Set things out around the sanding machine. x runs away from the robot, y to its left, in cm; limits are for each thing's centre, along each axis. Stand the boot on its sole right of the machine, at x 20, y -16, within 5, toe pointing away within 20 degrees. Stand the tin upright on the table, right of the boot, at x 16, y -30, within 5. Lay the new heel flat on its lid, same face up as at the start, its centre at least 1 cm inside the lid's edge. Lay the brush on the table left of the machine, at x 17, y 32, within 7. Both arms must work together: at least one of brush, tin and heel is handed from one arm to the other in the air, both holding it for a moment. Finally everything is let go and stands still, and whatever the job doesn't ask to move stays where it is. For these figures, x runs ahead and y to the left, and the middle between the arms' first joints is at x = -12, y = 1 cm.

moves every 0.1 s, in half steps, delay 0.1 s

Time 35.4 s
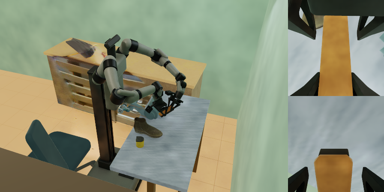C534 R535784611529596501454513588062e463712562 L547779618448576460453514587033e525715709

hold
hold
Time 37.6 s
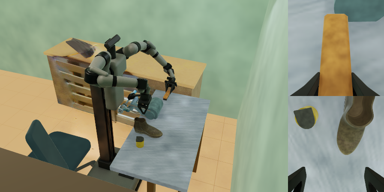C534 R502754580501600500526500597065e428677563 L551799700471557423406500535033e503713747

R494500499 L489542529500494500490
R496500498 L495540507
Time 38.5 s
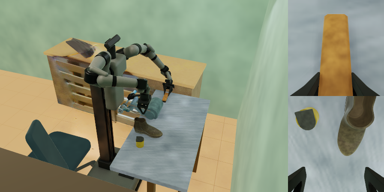C534 R501754580500600500526500597065e428677563 L549808705476557422405500530033e503719747

L498500500500500500532
L498500500500500500524
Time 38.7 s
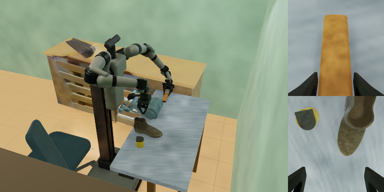C534 R501754580500600500526500597065e428677563 L549808706475557422405500530050e503719747

L498500500500500500506
L500500500
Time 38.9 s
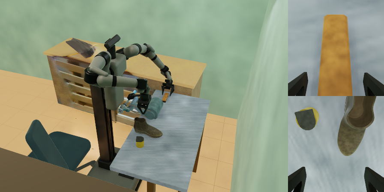C534 R501754580500600500526500597065e428677563 L549808706475557422405500530064e503719747

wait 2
L500484504
L503466508
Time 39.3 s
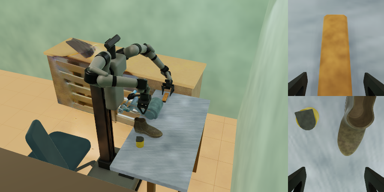C534 R501754580500600500526500597065e428677563 L549808706475557422405500530064e503719747

L508430517
L515400527
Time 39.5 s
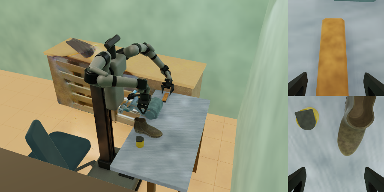C534 R501754580500600500526500597065e428677563 L548805706475557422405500531064e502716748

L517412528
L514438523
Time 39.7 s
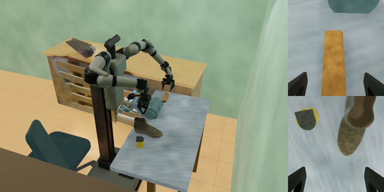C534 R501754580500600500526500597065e428677563 L550795708475557422405501531064e501710749

L503472510
L498490500
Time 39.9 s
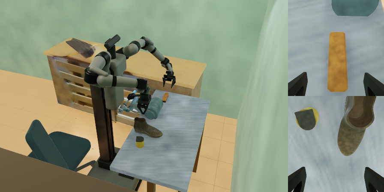C534 R501754580500600500526500597065e428677563 L551790710476558422405502531064e500706750

hold
hold
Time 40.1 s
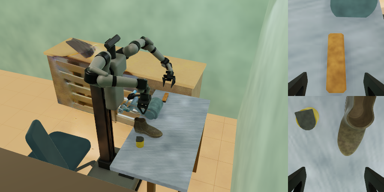C534 R501754580500600500526500597065e428677563 L550790710475557422405501531064e499705750

hold
hold
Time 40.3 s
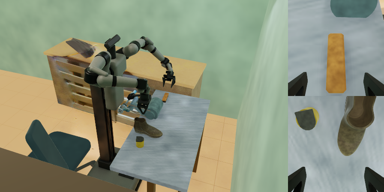C534 R501754580500600500526500597065e428677563 L550790710475557422405501531064e499705750

hold
hold
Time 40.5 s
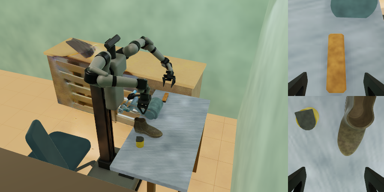C534 R501754580500600500526500597065e428677563 L551790710475557422405501531064e499705750

hold
hold
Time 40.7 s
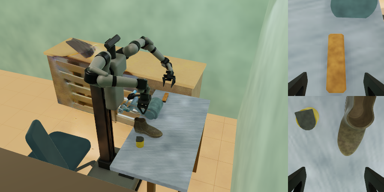C534 R501754580500600500526500597065e428677563 L550790710475557422405501531064e499705750

hold
hold
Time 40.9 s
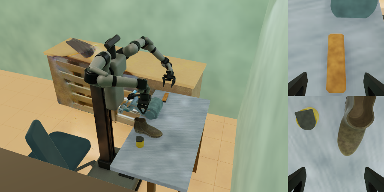C534 R501754580500600500526500597065e428677563 L551790710475557422405501531064e499705750

hold
hold
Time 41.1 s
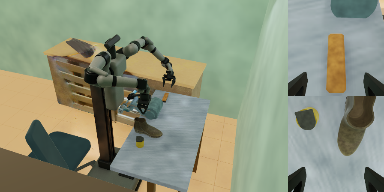C534 R501754580500600500526500597065e428677563 L551790710475557422405501531064e499705750

hold
hold
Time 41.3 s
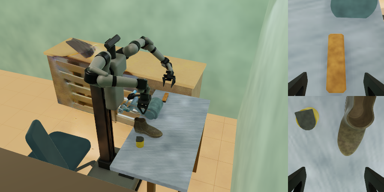C534 R501754580500600500526500597065e428677563 L550790710475557422405501531064e499705750

hold
hold
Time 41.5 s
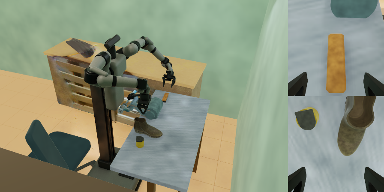C534 R501754580500600500526500597065e428677563 L550790710475557422405501531064e499705750

done
